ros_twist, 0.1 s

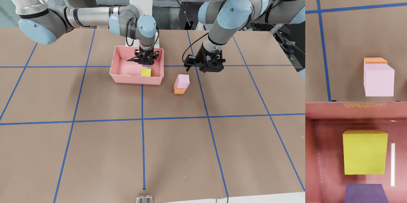R 227 29 93, -31 1 -95, -9 -100 1, 58. L 404 277 199, -10 1 -99, -8 -100 0, 87. Camera 801 8 698, -41 7 -91, 5 100 5

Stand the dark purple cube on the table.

right_twist: {linear: {x: 0.115, y: -0.135, z: 0.153}, angular: {x: 0.00, y: 0.00, z: 0.00}}
right_gripper: {position: 0.018}
left_twist: {linear: {x: 0.000, y: 0.000, z: 0.000}, angular: {x: 0.00, y: 0.00, z: 0.00}}
left_gripper: {position: 0.088}
